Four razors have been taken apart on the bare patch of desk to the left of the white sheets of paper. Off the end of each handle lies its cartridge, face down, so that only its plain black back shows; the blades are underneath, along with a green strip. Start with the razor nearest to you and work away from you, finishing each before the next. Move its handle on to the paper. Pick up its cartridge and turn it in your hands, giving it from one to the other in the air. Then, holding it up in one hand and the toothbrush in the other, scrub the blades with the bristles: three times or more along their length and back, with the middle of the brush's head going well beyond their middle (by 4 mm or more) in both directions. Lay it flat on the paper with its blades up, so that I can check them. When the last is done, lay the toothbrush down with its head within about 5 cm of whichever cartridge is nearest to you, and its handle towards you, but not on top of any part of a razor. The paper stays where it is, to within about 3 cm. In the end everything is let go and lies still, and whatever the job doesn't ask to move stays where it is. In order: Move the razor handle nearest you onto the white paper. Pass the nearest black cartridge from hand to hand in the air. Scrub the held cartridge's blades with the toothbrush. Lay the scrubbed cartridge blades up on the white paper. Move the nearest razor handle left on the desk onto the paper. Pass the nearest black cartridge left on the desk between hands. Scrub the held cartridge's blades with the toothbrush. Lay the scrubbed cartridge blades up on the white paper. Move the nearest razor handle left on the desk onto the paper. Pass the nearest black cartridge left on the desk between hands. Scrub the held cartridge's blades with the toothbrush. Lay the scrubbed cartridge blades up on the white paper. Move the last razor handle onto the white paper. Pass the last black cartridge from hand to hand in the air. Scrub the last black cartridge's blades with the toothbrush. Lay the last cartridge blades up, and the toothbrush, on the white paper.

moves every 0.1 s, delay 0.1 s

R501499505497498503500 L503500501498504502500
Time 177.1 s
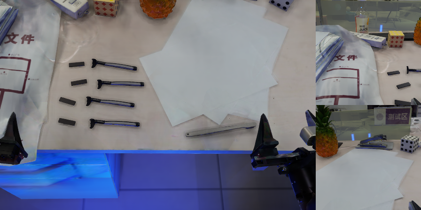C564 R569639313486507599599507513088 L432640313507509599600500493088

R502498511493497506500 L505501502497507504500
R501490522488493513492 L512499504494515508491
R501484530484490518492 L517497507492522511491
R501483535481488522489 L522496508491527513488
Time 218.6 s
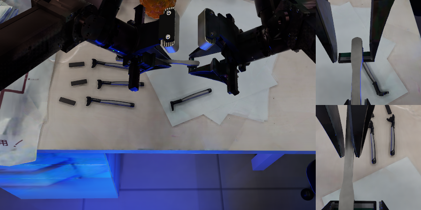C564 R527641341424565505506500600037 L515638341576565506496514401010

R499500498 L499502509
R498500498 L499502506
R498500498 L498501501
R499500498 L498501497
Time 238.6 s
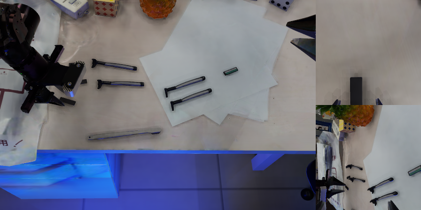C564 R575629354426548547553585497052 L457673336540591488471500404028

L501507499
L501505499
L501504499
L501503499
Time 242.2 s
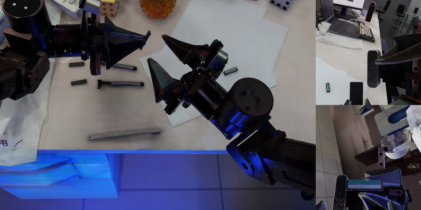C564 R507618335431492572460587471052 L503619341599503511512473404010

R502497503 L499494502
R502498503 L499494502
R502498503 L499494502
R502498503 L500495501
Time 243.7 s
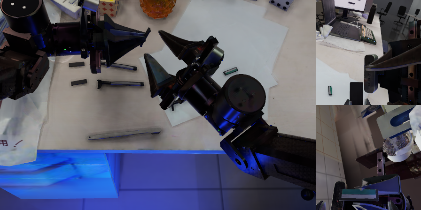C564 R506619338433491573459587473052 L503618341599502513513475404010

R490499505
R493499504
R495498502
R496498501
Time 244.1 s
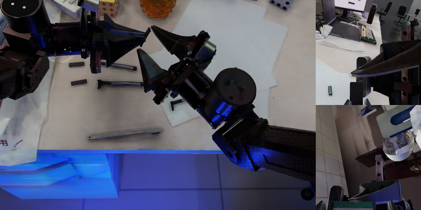C564 R503619341432490572459587473052 L503618341599502513513475404010

R497499500
R498500499
R498500499499498500460
R498499499500498500460
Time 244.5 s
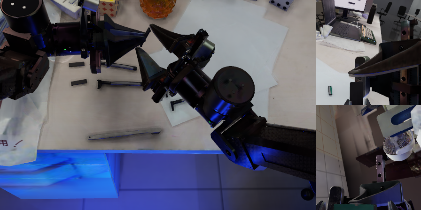C564 R502619341432490572459587473045 L503618341599502513513475404010

R499500499499499500461
R499500499500499501463
R499500499500499501463
R499499499500499500463
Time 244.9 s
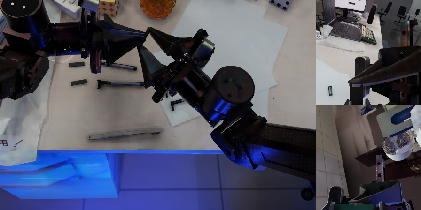C564 R502619341431490572459587473037 L503618342599502513513475404010

hold
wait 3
L500500500500501500520
L500500500500500500520
L500500500500500500515
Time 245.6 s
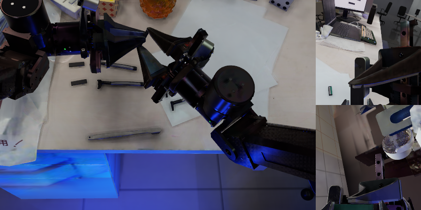C564 R501619341430490571459587472037 L503618342599502513513475404020

R502500502
R503500502
R502500502
R502500501
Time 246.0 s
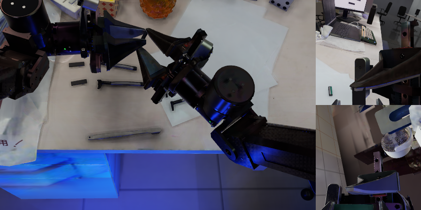C564 R501619341430490571459587472037 L503618342599502513513475404029

R506503501 L495501500
R510505501 L490500499
R516508501508495494490 L484504495500501503500
R520508501516490488490 L479507493501501505500
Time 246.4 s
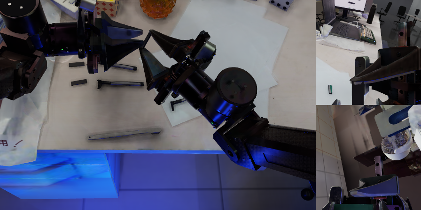C564 R504620341430491571460588473037 L501618341599502512513475404029

R519509500526484481490 L480519487503502511500
R517510498531480476490 L483529483504502515500
R516510497534478473490 L487537480505503518500
R515509497536478473490 L490540479505503518500
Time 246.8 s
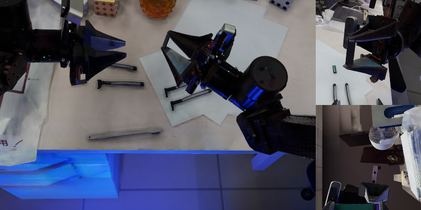C564 R513623343416490554486599496037 L493624337598515511514480403029

R515514497535479473490 L493541478505502517500
R515517497534478473490 L497541477505502516500
R513519495533478472490 L499542476504502515500
R510521493533479473490 L498542477504502514500
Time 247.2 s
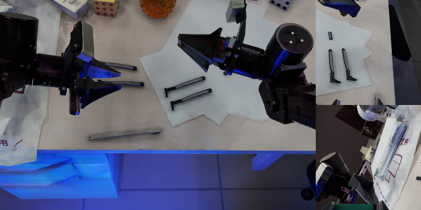C564 R519625344405500530511593535037 L491637329594533510515487402029

R508523490532479473490 L498541477505502514500
R508523489533478473490 L498540477505502514500
R509525488532478473490 L499536481504502512500
R510526488532478473490 L499533486503502510500
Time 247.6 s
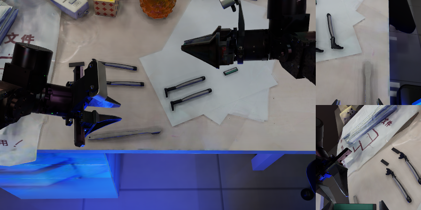C564 R522631344405529510526557578037 L491655319586551510514495401029

R510523490532478474490 L499524493503501505500
R509521491532478474490 L499517497
R508517492525482479490 L500508499
R506513494518486485490 L500503499
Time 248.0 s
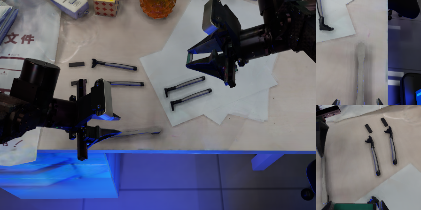C564 R526639341418558504514513598037 L490662316583556510513499401029

R504506496509493493490 L500502499
R501500497503497498490 L500502498
R500499496 L500502498
R499500496 L500502498
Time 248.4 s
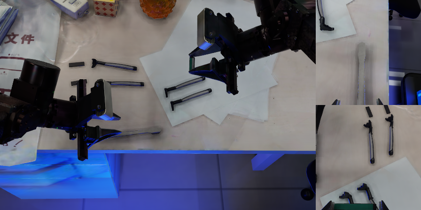C564 R527641341424565505506499600037 L490662317583555511513500401029

R499500496 L500502498
R499500496 L500502498
R499499497
R499499498
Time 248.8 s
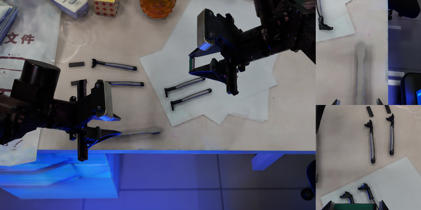C564 R527641341424565505506499600037 L490663316583556510513500401029

R499499498
hold
hold
hold
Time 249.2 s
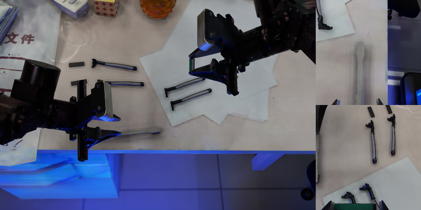C564 R527641340424565504506500600037 L490663316582556510513499401029

hold
hold
L509510501
L518520503
L519522504
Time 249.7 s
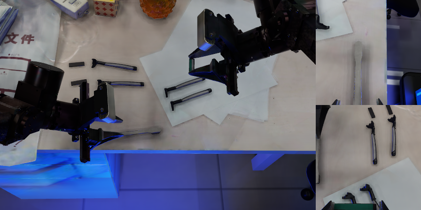C564 R527641340424565504506500600037 L493666316582556509511499401029

L516519506
L511515506
L507511505
L504506505
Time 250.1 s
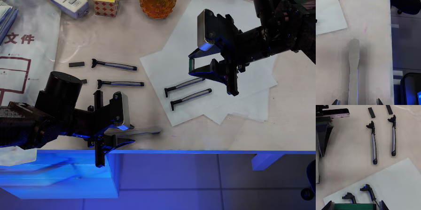C564 R527641340424565504506500600037 L498674316582556509511499401029

L502503504
L500501503
L500501502
L499501502
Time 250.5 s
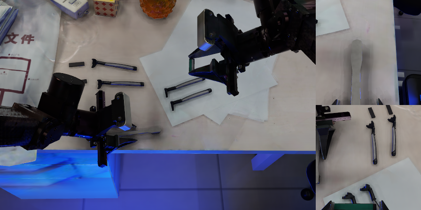C564 R527641340424565504506500600037 L499675317583555509511500401029

L499502502
L499501501
L499501501
L499502501
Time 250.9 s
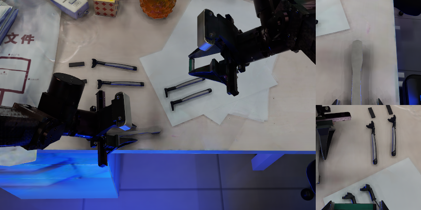C564 R527641340424565504506500600037 L499675317583555509512499401029

L499501501
hold
L499501501500500501471
L499501501500500501471
